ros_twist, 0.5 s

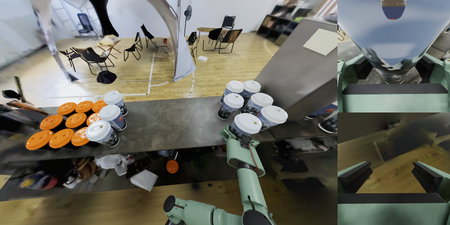R 719 -434 -728, 72 -1 -70, -2 -100 0, 75. L 858 141 67, 93 -7 -35, -7 -100 0, 67. Base. Camera 546 357 483, 56 24 -79, 38 -93 -1

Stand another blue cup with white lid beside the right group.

right_twist: {linear: {x: 0.000, y: 0.000, z: 0.000}, angular: {x: 0.00, y: 0.00, z: 0.00}}
right_gripper: {position: 0.075}
left_twist: {linear: {x: 0.075, y: -0.030, z: -0.043}, angular: {x: 0.00, y: -0.01, z: 0.00}}
left_gripper: {position: 0.064}
cmd_vel: {linear: {x: 0.000, y: 0.000}, angular: {z: 0.003}}
